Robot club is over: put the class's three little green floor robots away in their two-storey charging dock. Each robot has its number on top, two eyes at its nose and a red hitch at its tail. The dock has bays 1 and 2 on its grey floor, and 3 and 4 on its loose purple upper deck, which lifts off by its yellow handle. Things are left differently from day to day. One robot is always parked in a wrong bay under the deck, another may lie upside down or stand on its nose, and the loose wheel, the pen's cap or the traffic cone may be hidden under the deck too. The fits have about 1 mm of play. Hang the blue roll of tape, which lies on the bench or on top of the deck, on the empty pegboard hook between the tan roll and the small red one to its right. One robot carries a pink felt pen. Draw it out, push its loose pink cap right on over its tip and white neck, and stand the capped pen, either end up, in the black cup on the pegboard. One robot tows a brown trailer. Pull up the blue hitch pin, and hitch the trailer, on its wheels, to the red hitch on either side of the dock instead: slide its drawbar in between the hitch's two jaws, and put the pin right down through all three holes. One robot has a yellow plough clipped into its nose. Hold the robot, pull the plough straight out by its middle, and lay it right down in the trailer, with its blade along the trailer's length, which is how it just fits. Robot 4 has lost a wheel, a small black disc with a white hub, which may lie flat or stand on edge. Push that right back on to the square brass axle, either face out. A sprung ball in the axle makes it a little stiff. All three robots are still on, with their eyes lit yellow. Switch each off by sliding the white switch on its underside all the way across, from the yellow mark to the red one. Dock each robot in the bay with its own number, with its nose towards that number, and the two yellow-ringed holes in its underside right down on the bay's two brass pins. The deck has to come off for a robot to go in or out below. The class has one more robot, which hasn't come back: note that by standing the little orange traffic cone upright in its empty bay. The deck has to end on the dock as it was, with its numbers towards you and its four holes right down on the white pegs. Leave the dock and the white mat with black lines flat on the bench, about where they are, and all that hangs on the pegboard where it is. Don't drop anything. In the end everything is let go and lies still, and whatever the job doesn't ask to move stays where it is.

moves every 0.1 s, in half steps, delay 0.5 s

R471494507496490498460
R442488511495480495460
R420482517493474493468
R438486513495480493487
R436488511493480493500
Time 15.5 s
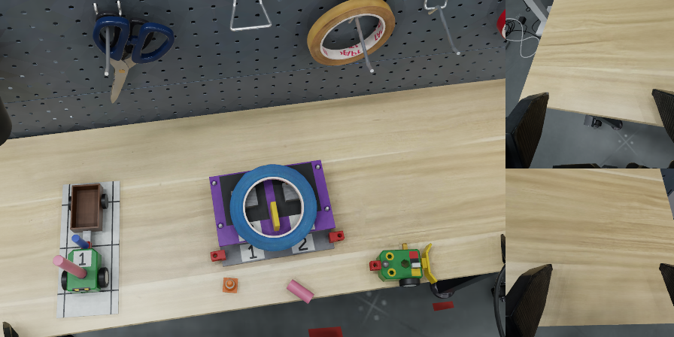C569 R598685298499562579598483514082e579631227 L410684264453560565588532534082e461632205

R430486510491478493500
R416482514491474493500
R438486513493480493500
R438484515495480493500
R432484514493478493500
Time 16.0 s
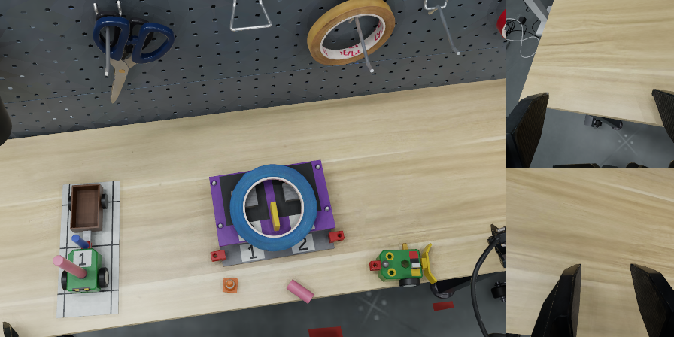C569 R586682301491565575594480528036e579631226 L410684264453560565588532534082e461632205

R418480517493472493500
R438484513495478493500
R438486511493478493500
R432484514493478493500
R418480517493474493500
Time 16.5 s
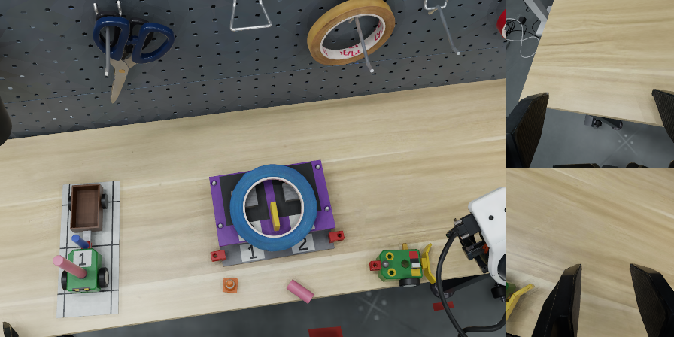C569 R571679304482570569587478544036e579631229 L410684264453560565588532534082e461632205

R439486509495480493500
R439488507493480493500
R430484512493476493500
R418478517493472493500
R439486509493480493500
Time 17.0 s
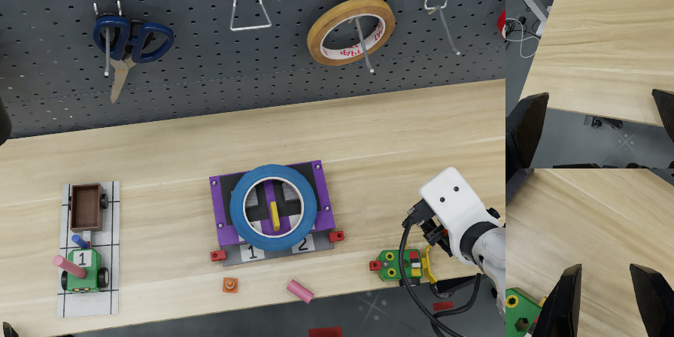C569 R558676307474574562578478559036e578631236 L410684264453560565588532534082e461632205

R441492505493480493500
R432488510493478493500
R418482517493474493500
R440488511493482493500
R441490507493480493500
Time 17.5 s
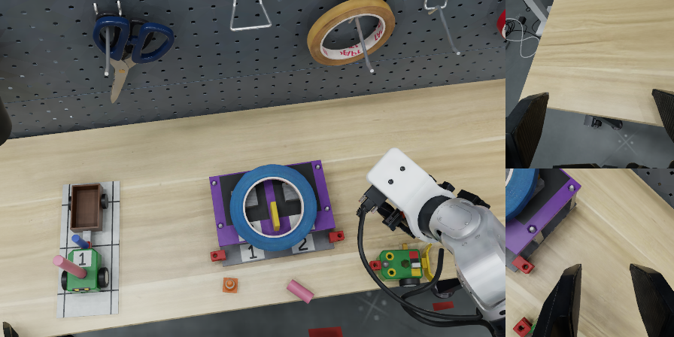C569 R541672310467578553564477573036e573630247 L410684264453560565588532534082e461632205

R439486509493480493500
R432484512495478493500
R446488510495482493500
R463492510496488496500
R469498510498490498500
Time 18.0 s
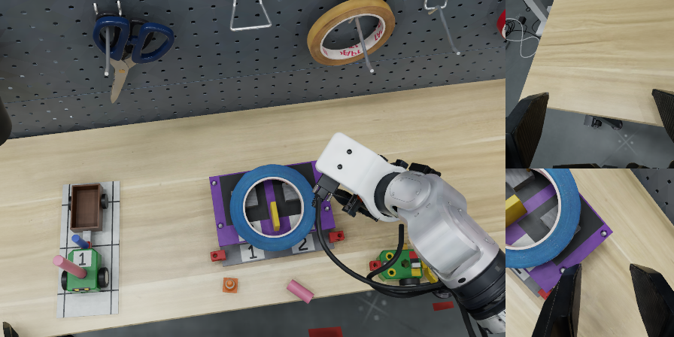C569 R528670312464583543551479583036e567627257 L410684264453560565588532534082e461632205

R473504511500492498500
R475506511502494498500
R479504512502494500500
R480502514504496500500
R478500514504494500500
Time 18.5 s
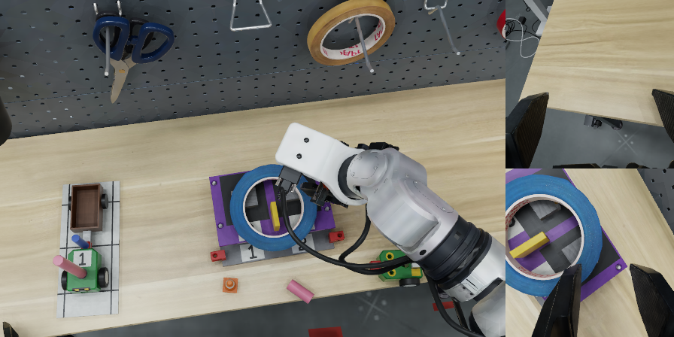C569 R519669313462586535541482590036e561624263 L410684264453560565588532534082e461632205

R477498511504494500500
R480496514504496500500
R485494510
R487490511
R489486509506496501500
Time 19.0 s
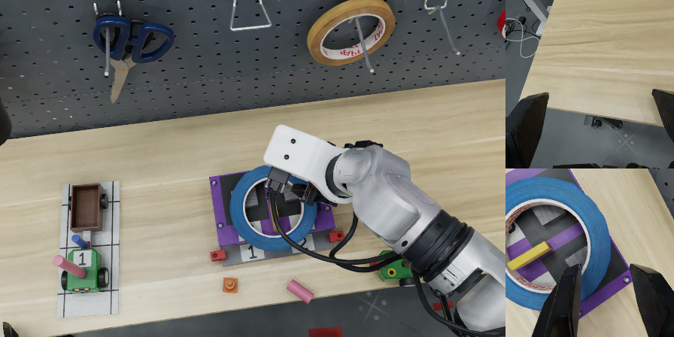C569 R515673314462587531537483591036e557623264 L410684264453560565588532534082e461632205

R489486509
R489486509
R489486509
R491488507
R493492505
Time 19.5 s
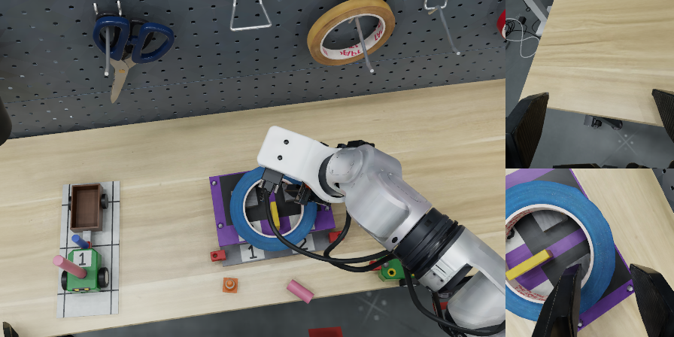C569 R514674314462587531536483592036e555623265 L410684264453560565588532534082e461632205

R494496501
R496498502
hold
hold
hold
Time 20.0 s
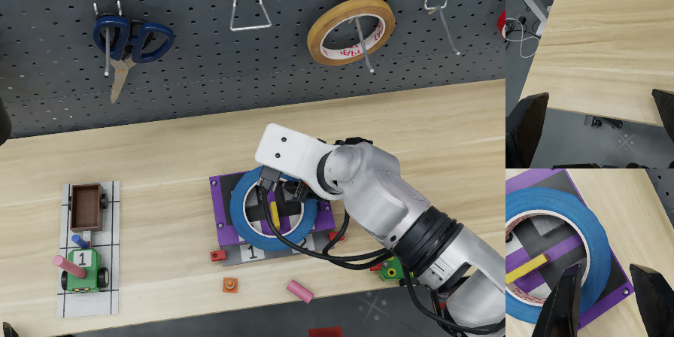C569 R513673315462587532535482592036e555623265 L410684264453560565588532534082e461632205

hold
R498508498498502500500
R496512498
R496516498
R498516502
R498516504
R500518504
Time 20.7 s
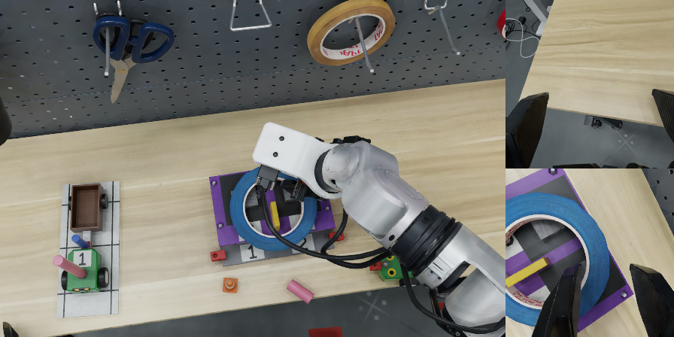C569 R513672315461586532535481592036e554623265 L410684264453560565588532534082e461632205

R500510504
R500506502
hold
R500500502500502500474
R500498502500502500474
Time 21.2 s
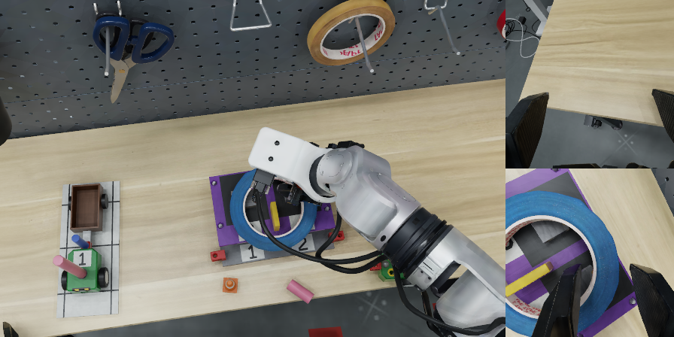C569 R512675315461587532535482592036e553623265 L410684264453560565588532534082e461632205

R500498502500502500485
R500500500500500500490
R500500500500500500490
R500500500500500500490
hold
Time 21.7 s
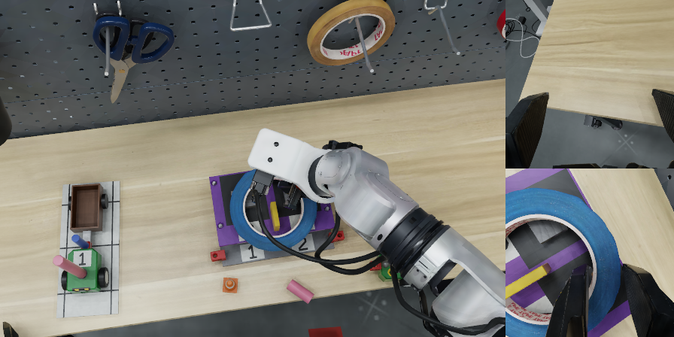C569 R511677316462587532536482592022e552623265 L410684264453560565588532534082e461632205

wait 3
R500472500 L516490504506504497460
R500446500 L531478510513510495460
R498426500 L543468515519514494464
R498424498 L544464519523514493483
R524434501512504503490 L544464519523512493494
R549444508523510507490 L542464517523512493500
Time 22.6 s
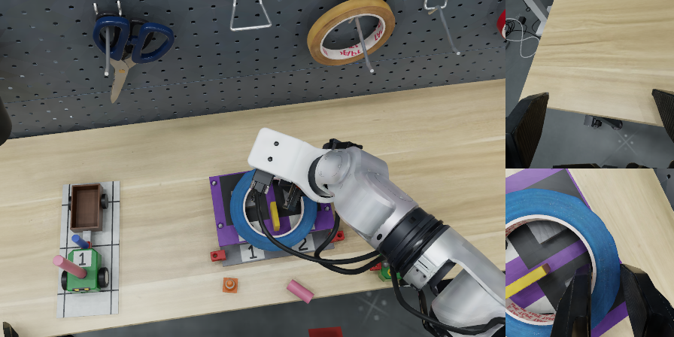C569 R512676316462587532536482591022e553623266 L410684264454560566589532534069e461632204

R545460509525508509490 L531472514517508494500
R547456515529510509490 L531474514517508494500
R554452516533512510490 L535474514517510494500
R550458516529512507490 L531478510515508496500
R550452518531510510490 L531476512515510496500
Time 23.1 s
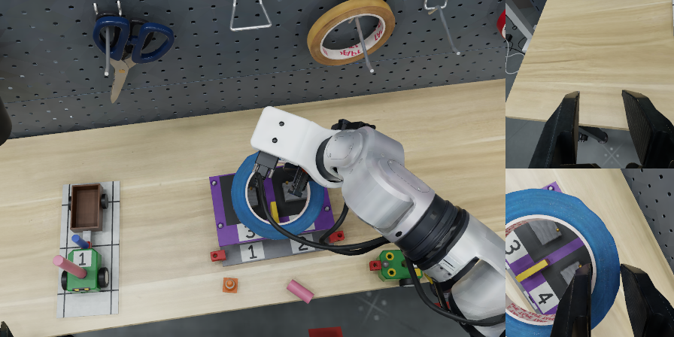C569 R516662316462584538538477590022e558621266 L419677266463552577593524529033e464631200

R556450519533510510490 L535474512517510494500
R554458516529510507490 L531478510515508494500
R550450518531510508490 L533476510515508494500
R558448519535512510490 L537474510517510494500
R556456517529512507490 L533478510515510494500
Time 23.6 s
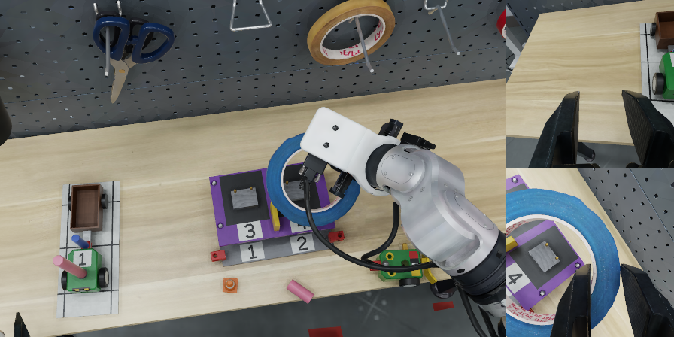C569 R525654319460573556546463581022e569624259 L425672268469545584595519525033e467630197

R556450519533510508490 L533476510515510494500
R562446519535512508490 L535474510515510492500
R557458515530510505490 L531478508515508494500
R557452515531510508490 L533476510515510494500
R563450515535512508490 L537474510517510494500
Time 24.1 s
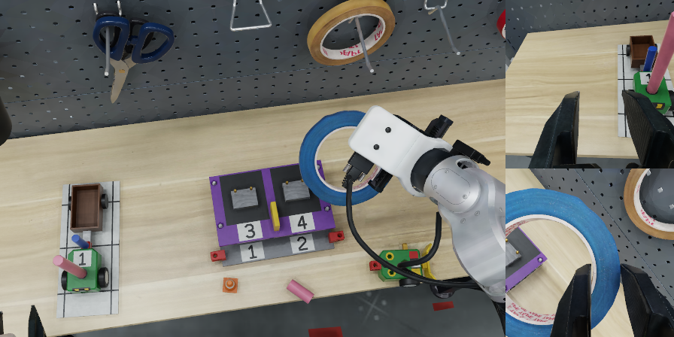C569 R538646322462557573555450567022e576626251 L432667270477537590597513520033e469630195

R559460511529512507490 L533478508515508494500
R559458513527512507490 L533478508515508492500
R555460510527510507490 L531480508513508493500
R557464509525510507490 L531482510513508493500
R540476505518506504490 L521488507509506495500
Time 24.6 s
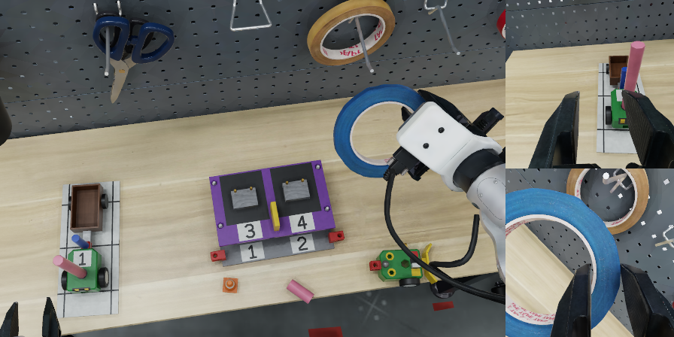C569 R547638325465539585561441552022e580627245 L438663272483529594599508515033e470630194

R534482502514506504490 L513498506507504495500
R532486502512506503490 L509506507504502496500
R532486502512506503490 L507510507
R528488501510506503490 L507512505
R526490499510506503490 L508510503
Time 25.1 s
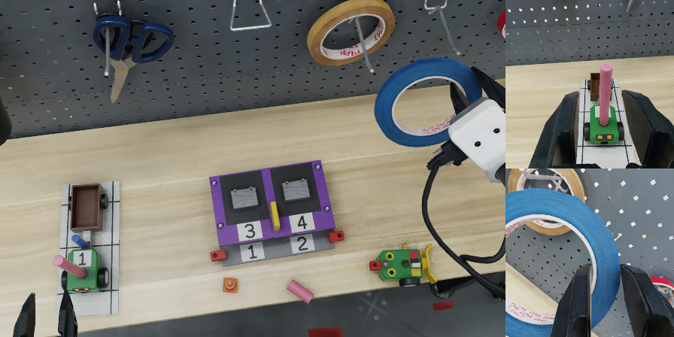C569 R559629328471518594568434534022e582627240 L444659274490521597599504509033e472631194

R524492499507504505490 L507510505502502498500
R524494499508504503490 L507510505
R522494499506504503490 L508510503
R520494498506504503490 L508508503
R516498498 L508506501
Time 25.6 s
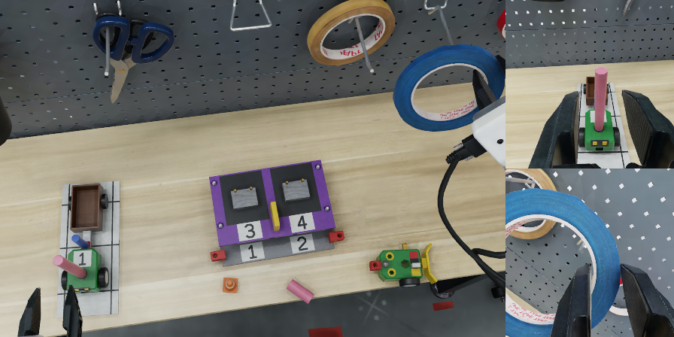C569 R563625329473509596570433526022e582627239 L444660275491519598600502509033e473632195

R512502497 L506504501
R508504497 L506502501
R508502497 L506502501
R508502497 L506500501
R508502497 L506500501
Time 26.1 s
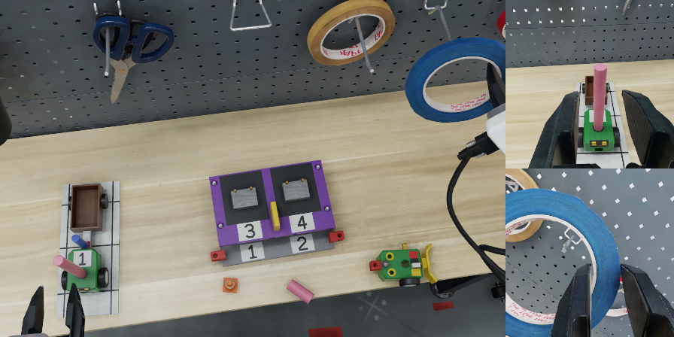C569 R566623330475504597571433521022e582628239 L445661276491518598600502509033e473632197

R506502497 L504500500
R504502496
hold
hold
hold
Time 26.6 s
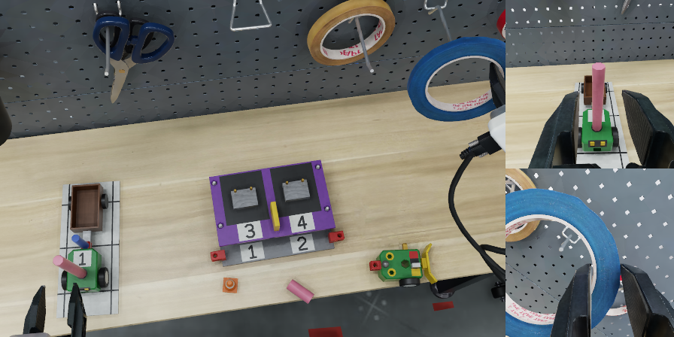C569 R567623329475503597572433521022e582628238 L445662276491518598600502508033e473633197

hold
R495502528
R490506555
R488514569
R491524559
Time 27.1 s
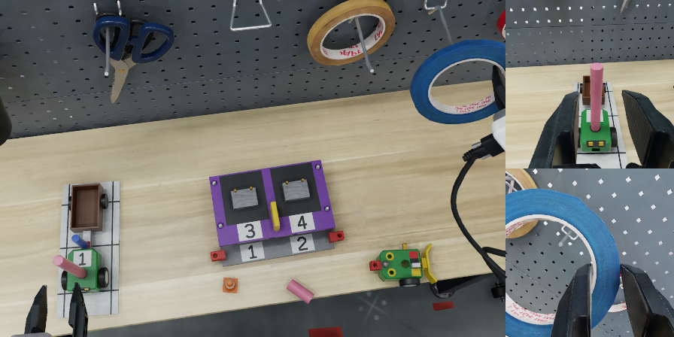C569 R567624329476504597572434521022e582627240 L445661276492518598600502508033e473633197

R492526547
R492528533
R491530523
R490528517
R490520513
R491516507
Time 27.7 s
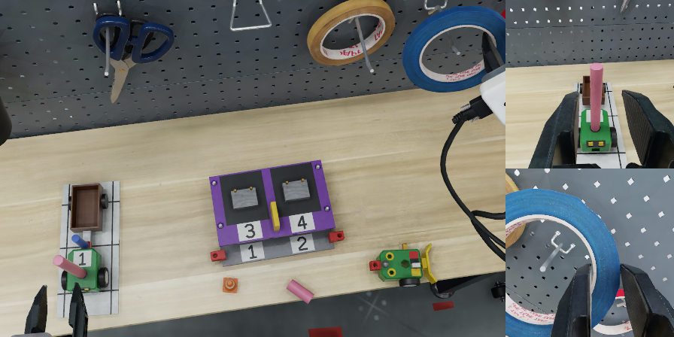C569 R566624340476502597573434520022e579626248 L445661276492518598600502508033e473633197

R492516503
R490516503
R490518503
R490512503
R490506503
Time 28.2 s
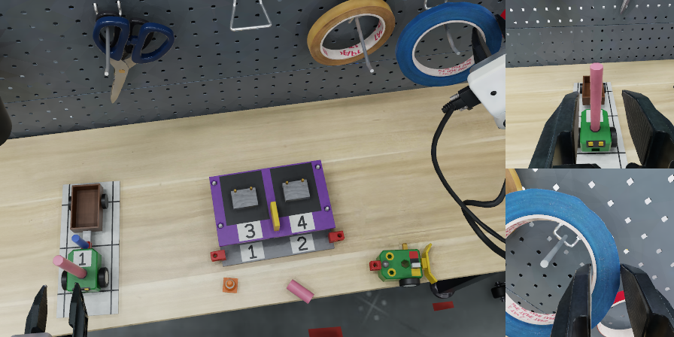C569 R566629344476504597572434520022e576625252 L445661276492518598600502508033e473633197

R487500505
R487500505
R488500503
R490500503
R492500503
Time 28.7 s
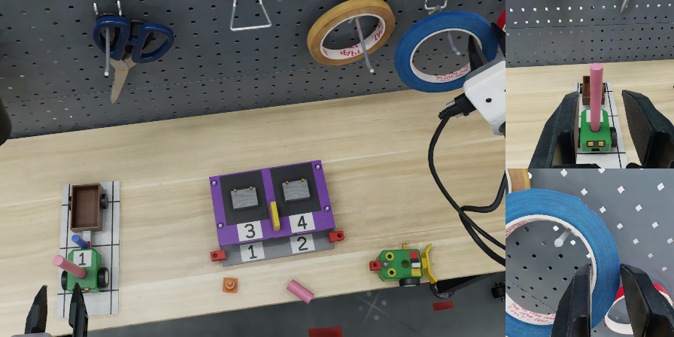C569 R566633344476504597572434520022e576626253 L445661276492518598600502508033e473633197

R494500501
hold
hold
hold
R500500500500500500521
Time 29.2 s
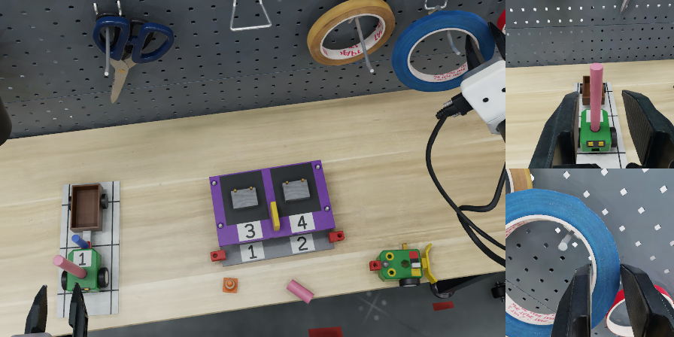C569 R565632344476504597572434521022e575626253 L445661276492518598600502508033e473633197

R500500500500500500521
R500500500500500500515
hold
hold
hold
hold
